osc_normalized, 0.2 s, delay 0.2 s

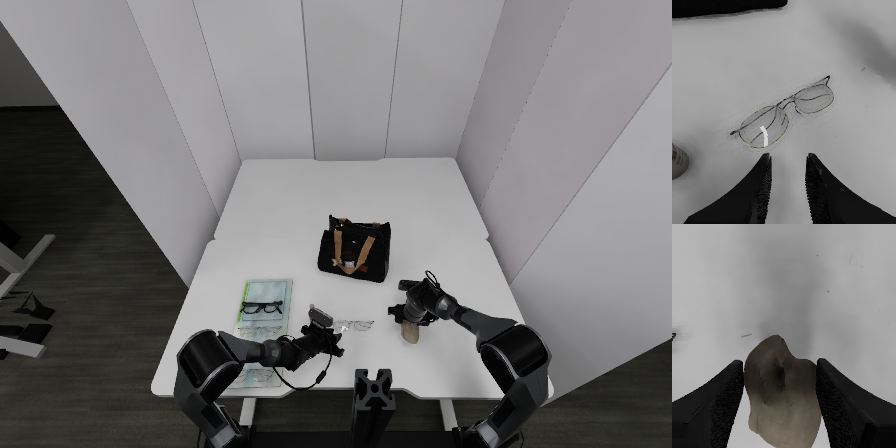R 309 -178 79, 16 -2 -99, -13 -99 -1, 51. L 266 54 67, 52 -50 -69, -58 -80 14, 24. Camera -126 27 973, 69 2 -72, 1 -100 -2

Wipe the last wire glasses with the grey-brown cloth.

[-0.005, 0.090, -0.007, 0.000, 0.000, 0.000, 0.19, 0.016, 0.009, -0.007, -0.003, -0.061, 0.053, 0.52]
